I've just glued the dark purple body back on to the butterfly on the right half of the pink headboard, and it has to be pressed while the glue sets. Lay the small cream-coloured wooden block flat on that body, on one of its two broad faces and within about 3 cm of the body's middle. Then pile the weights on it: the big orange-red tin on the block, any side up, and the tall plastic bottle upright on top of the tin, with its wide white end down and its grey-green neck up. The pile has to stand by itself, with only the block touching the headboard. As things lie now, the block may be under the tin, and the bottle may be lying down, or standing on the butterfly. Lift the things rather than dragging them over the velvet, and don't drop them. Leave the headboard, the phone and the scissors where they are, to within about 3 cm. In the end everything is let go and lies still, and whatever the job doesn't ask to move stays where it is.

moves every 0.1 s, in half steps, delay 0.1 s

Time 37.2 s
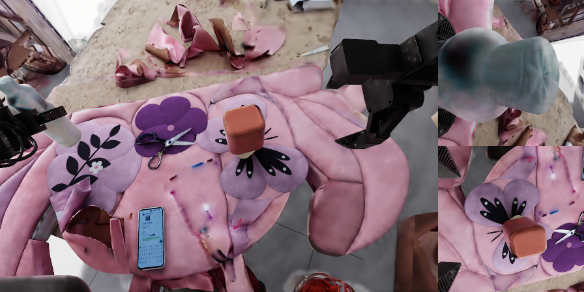C562 R543613322467592522498476597103e578575226 L368634355476569569594500533074e323573252

L594408505
L592410503
L578424504
L562438505
L532462504
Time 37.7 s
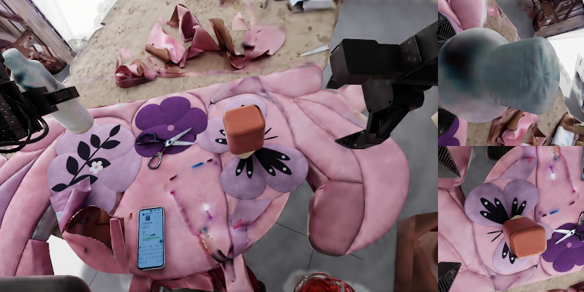C562 R543613322467592522498476597103e578575226 L387617355477568569595500532074e329565262

L512478505e508480504
L500490504e502486500
L500486504
L502488504
L502490502
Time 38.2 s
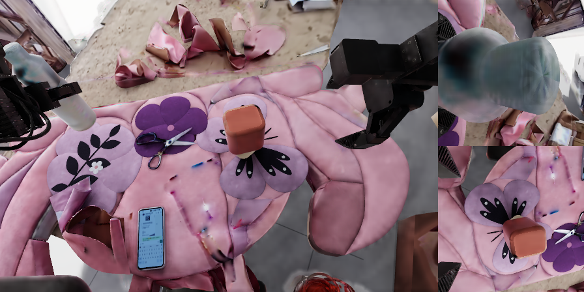C562 R543613322467592522498476597103e578575226 L389615355477568570595499532074e331563264

L500494502
L500496502
hold
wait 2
L512496509502504502490e506498508
L552488531506518506490e523494527
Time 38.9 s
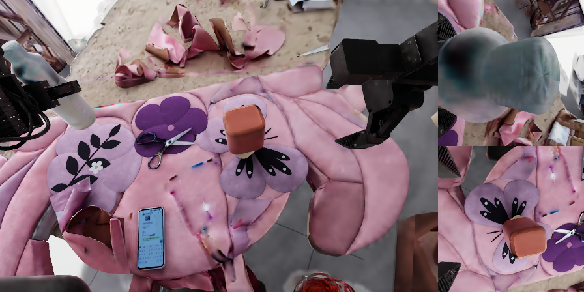C562 R543613322467592522498476597103e578575226 L389614356478567571595499531074e334562266

L609480555510536509490e547490554
L669478566511552511490e574492576
L723486559511566511490e599500589
L764500535506572510490e619512594
L784518500500576508490e635528589
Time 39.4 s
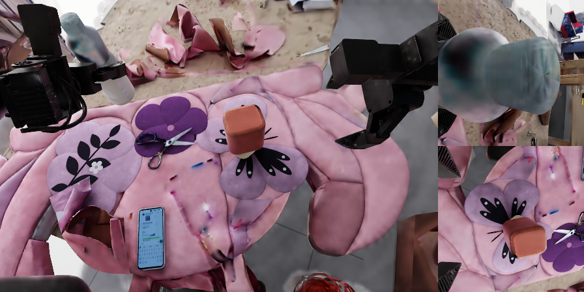C562 R543613322467592522498476597103e578575226 L433609370509558581598508483074e351562280

L791530464496574504490e644540577
L773540432490568500490e643550561
L742546410486560497490e634554541
L698540406484550497490e615550526
L644534417484536497490e591540514
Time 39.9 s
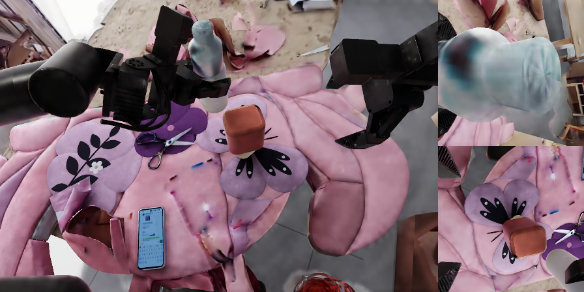C562 R543613322467592522498476597103e578575226 L496617354550563559573506431074e380570294

L587520446488520497490e556526505
L535510476494508498490e522514501
L508502496
hold
hold
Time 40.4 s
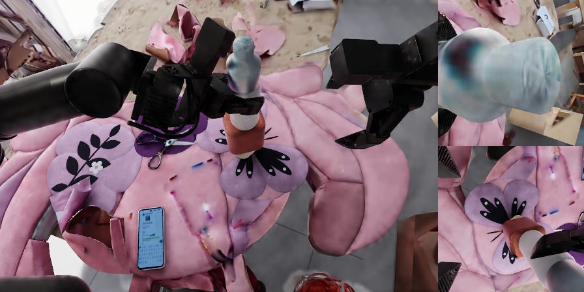C562 R543613322467592522498476597103e578575226 L507619348556565551566502425074e390575296

hold
L500504500
L500508500
L500508500
L500508500
L500508500
L498508500
